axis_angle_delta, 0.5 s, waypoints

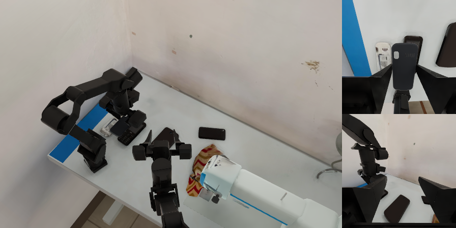R 206 79 203, 63 78 0, 78 -63 5, 72. L 174 281 72, 0 -1 -100, 28 -96 1, 49. Camera -138 -379 1133, 37 44 -82, 77 -63 0

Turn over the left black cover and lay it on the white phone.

right position: 0.0 0.0 -0.1; gripper: 7.2
left position: -0.8 1.2 -0.4; rotation: 0.00 -0.01 -1.00 1.3; gripper: 4.4
